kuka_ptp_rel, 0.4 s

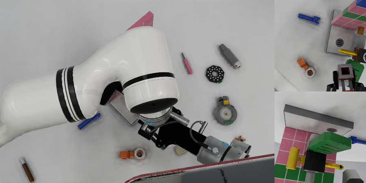R joints -16 114 -134 -76 -28 -23 -161, 294 0 144, 65 70 -29, -75 64 -17, 24. L joints -73 -109 131 90 -56 -90 225, 273 -13 188, 11 -11 -99, 75 -64 16, 19. Camera 100 55 831, 35 -6 -93, -16 -99 0

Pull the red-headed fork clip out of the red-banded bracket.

R: GRIP(0.0)
L: PTP_REL {A1 -0.52, A2 -0.22, A3 -0.10, A4 0.18, A5 -0.16, A6 -0.34, A7 -0.59}
L: GRIP(0.0)
